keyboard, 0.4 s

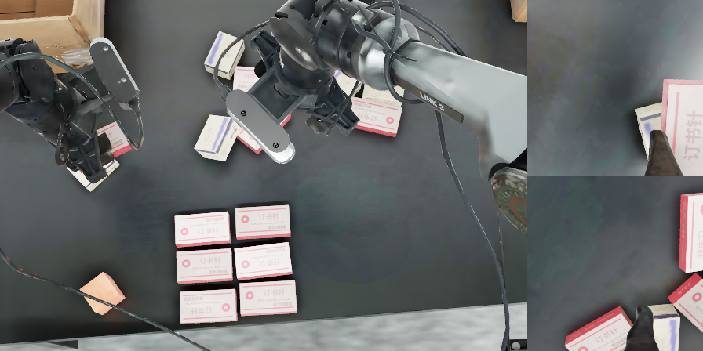R 14 740 326, -5 99 9, -69 -10 72, 55. L -235 778 293, 12 99 4, 50 -2 -87, 37. Camera 853, -4 95 31, 100 4 0

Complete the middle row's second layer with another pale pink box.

R> a30 f12 w16 q3 j1 L> d6 r1 s18 e7 l1 x7
